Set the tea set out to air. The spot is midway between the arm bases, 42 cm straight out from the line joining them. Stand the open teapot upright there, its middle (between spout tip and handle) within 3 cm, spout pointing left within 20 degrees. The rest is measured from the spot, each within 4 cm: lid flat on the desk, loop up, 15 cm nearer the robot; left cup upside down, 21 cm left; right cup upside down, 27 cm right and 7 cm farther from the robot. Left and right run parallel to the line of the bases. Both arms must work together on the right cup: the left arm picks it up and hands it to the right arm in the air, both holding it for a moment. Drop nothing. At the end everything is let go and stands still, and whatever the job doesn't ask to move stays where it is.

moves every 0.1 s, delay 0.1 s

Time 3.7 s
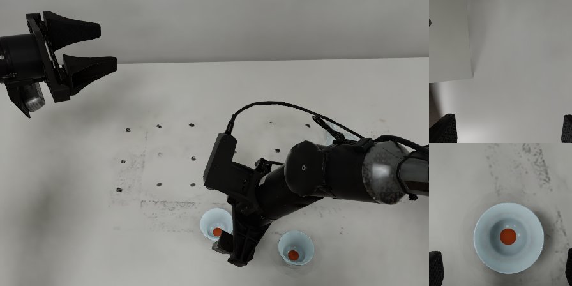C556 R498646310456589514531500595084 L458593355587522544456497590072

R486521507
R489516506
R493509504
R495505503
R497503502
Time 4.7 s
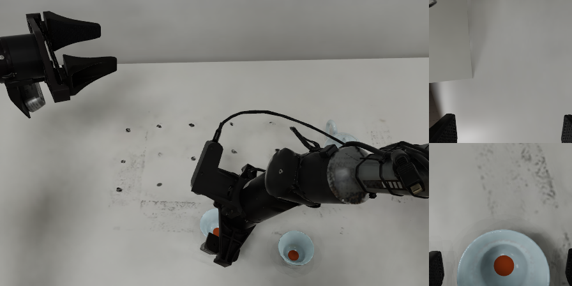C556 R494654313455588515531500595084 L458593355587522544456497590072

hold
hold
hold
R500500500500500500460
R500500499500500500460
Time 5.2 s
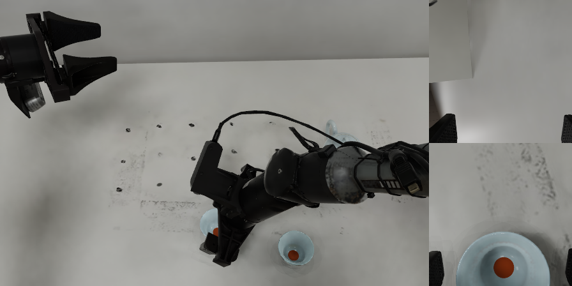C556 R494654313455588514531500595069 L458593355587522544456497590072

R500500499500500500471
R500500500500500500485
R501500500500500500485
R501500500500500500485
R500493500
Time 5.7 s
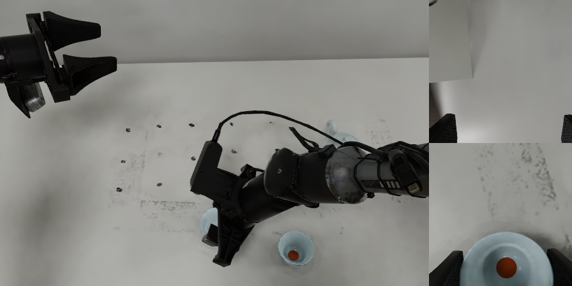C556 R494654313455588514531500595055 L458593355587522544456497590072

R500486500
R498470506496506504490
R495455512493511508490
R491451523487520513490
R491455532483527517490
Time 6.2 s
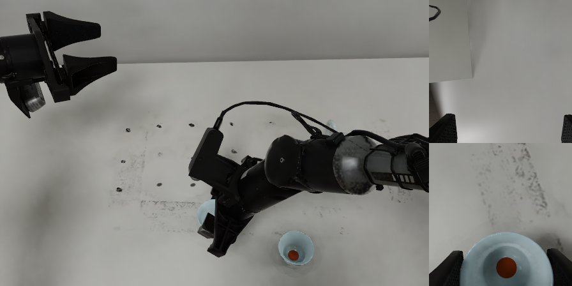C556 R492644316451586513540509591055 L458593355587522544456497590072

R490458536480529520490
R488458537478530522490
R487459538475528524490
R487461537473526525490
R487460538472523526490
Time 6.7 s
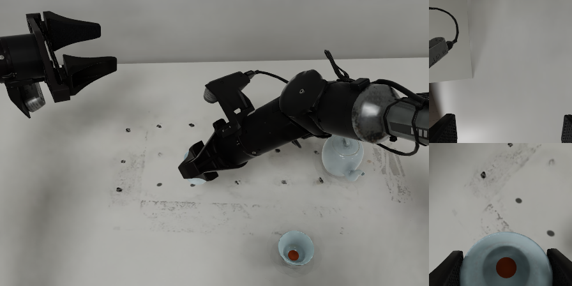C556 R486628333432572514564548560055 L458593355587522544456497590072

R486459538473522527490
R485456539472519529490
R485455540472517531490
R486453541472513533490
R486452542473510534490
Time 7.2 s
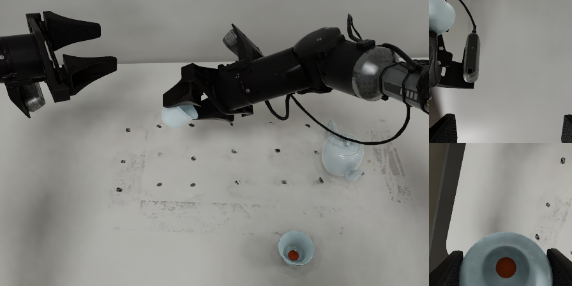C556 R480612350412546514548586518055 L458593355587522544456497590072

R488455537478505531490 L509502503500502500500
R490459532482502528490 L518503507501505500500
R493468522488500521490 L520505508501506500500
R496476514491499516490 L521508507500506500500
R500484506495499509490 L514508504499504500500
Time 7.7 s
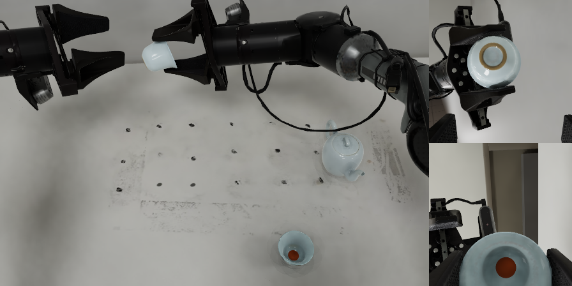C556 R475600364402517513516599493055 L462592357589521540460494591072

R502489502498499505490 L508507502
R503491500500499503490 L505507501
R503492500 L504507500
R503493500 L504507500
R503493500 L504507500
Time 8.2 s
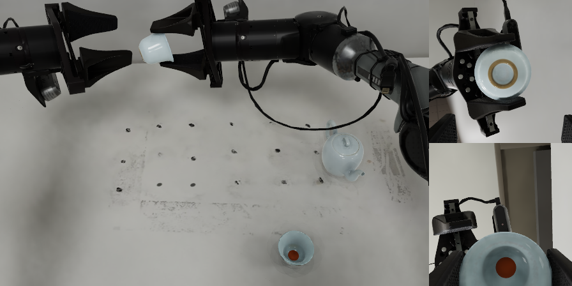C556 R475599365402514513513599491055 L464592358590521539461494592072

R503494500 L503505500
R502496500 L502503500
R501497500
hold
hold
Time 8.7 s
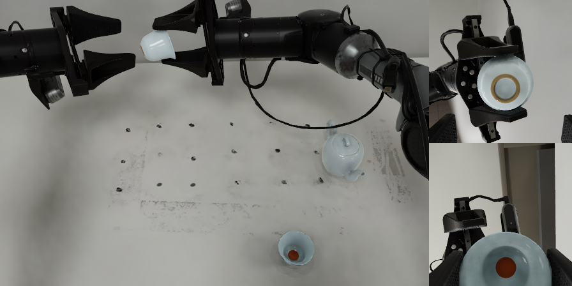C556 R476597365402512512511599492055 L465594357590522538462495592072

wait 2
L505504502501500498500
L511508504501500496500
L518510507502500496500
L522511508502499496500
L522510510501498497500
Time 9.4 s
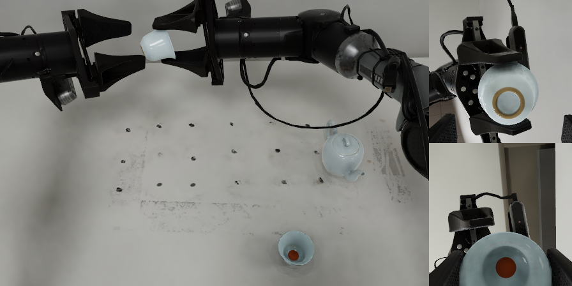C556 R476597365402512512511599492055 L470596359591518537463496593071

L521508511
L515506509
L510503508
L504500507
L501499505
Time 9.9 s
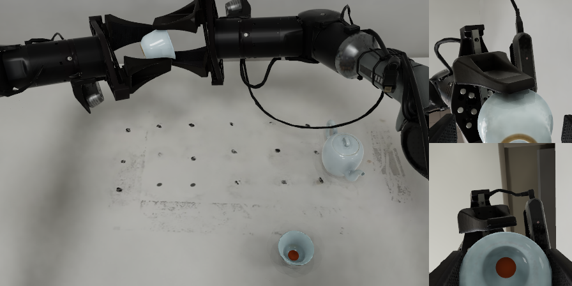C556 R476597365402512512511599492055 L477599361591516537463497593071

L499499504501499500460
L499499503501499500460
L499499503501499500471
L500500501501499500483
L500500501501499500484
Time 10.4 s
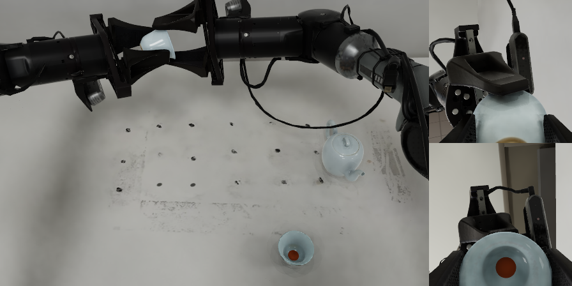C556 R476597365401512512511599492055 L477599362591516538462496592045

L500500501501499500484
hold
hold
hold
hold
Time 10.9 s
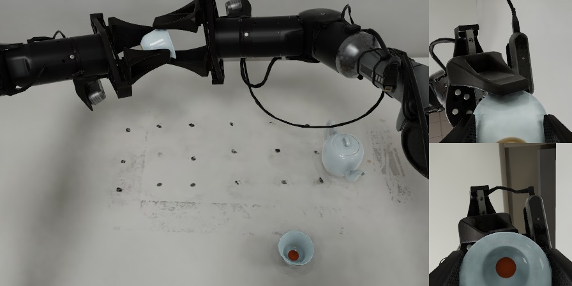C556 R476597365401512512511599493055 L477598362591516538462495592045

R499501500499500500523
R499501500499500500523
R499501500499500500516
hold
L500499498
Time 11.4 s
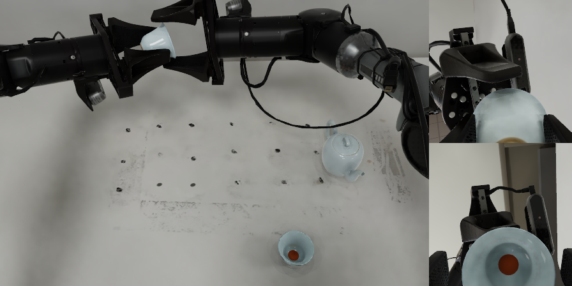C556 R476597365401512512511599491077 L477599362590516540461495592045

L500499498
L500499498
R509500500 L492501495499502501490
R519500501501500499500 L484503492499502502490
R537509497501500489495 L479514490497506510490
R552517493501499479495 L475524489495509518490
R563527486502498468489 L476532489494512527490
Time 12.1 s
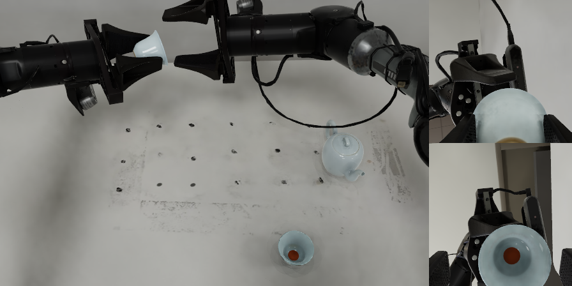C556 R485598365403520513519598492073 L472603360591525534466495594045

R568534482502498461492 L476538490493514533490
R570539480502498458489 L475543491492513536490
R570540479501498456492 L474546492491512538490
R571541480500499456489 L475546492492510539490
R572540480500499456492 L476545492492509540490
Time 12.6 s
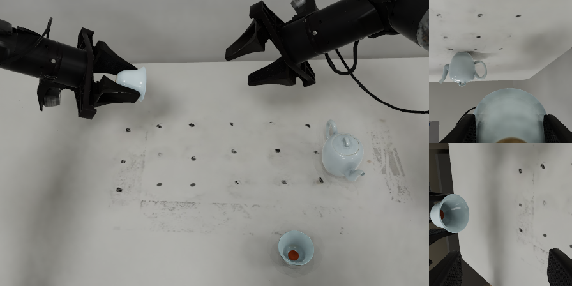C556 R511610357428568512568573498055 L462618356573567515487493599045

R573539480500499456489 L476543492494508540490
R573538481500499456492 L475542494495507541490
R571536481500499456490 L474541495496507541490
R569534482499498457493 L473540497498507541490
R559529484499497463492 L473538498499507541490
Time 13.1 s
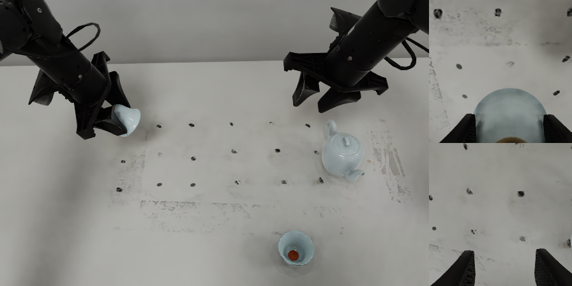C556 R539624350477597511597523500038 L455635352528596501503498600045

R550523486499497468495 L473536499500508541490
R536516490499497477500 L474536500502508538490
R525511493499498484500 L475536501503509536490
R515506496500499491500 L482535502503506524490
R509504496499500495500 L488535504502504514490
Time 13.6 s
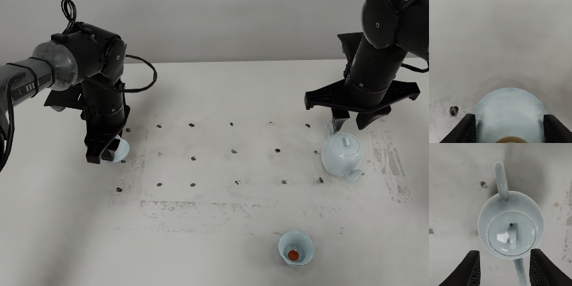C556 R552630346506599509600494505034 L447650349479598500516503599045

R505503497499500497500 L493528505502502506490
R504502498 L496521506502501503490
R504502498 L497511505502501502490
R504502498 L497506505
R503502498 L497503504502501502520
